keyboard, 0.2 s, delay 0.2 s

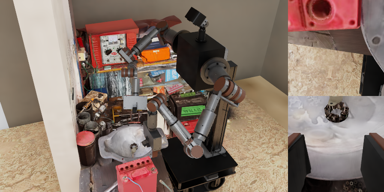R -56 1126 1395, -3 87 -49, -100 0 5, 34. L 42 1099 1103, 1 100 -1, -34 1 94, 72. Camera 1358, 0 56 83, 100 0 0

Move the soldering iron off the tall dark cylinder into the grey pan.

R> w1 x2
